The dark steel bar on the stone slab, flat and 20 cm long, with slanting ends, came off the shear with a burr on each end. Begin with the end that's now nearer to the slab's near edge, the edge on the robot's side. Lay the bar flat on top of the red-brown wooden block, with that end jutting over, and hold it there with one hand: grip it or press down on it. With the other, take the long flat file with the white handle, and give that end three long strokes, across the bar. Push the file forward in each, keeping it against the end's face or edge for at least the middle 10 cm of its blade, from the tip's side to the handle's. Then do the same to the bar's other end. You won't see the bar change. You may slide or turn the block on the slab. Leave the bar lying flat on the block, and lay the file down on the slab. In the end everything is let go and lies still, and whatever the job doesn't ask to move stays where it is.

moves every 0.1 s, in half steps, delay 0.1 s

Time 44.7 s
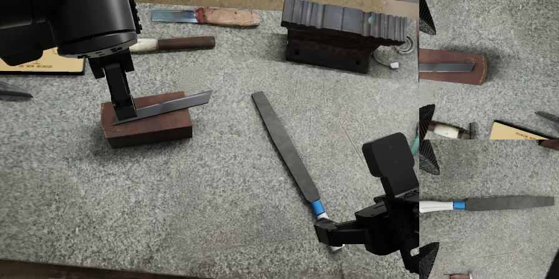C570 R566688283488594531594501535094e632600216 L472674328500600500474500596095e423573284

hold
hold
hold
hold
hold
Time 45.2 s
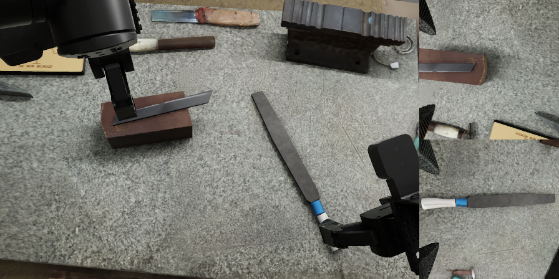C570 R567688282488594531594500535094e632598214 L472674328500600500474500596095e423573284

hold
hold
hold
hold
hold
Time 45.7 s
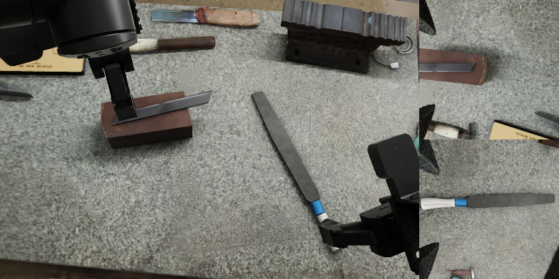C570 R567688282488594531594500535094e632598214 L472674328500600500474500596095e423573284

hold
hold
hold
hold
hold
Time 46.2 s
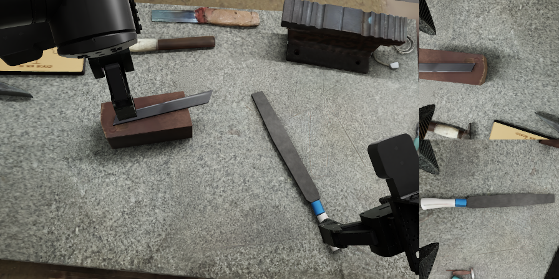C570 R567688282488594531594500535094e632598214 L472674328500600500474500596095e423573284

done
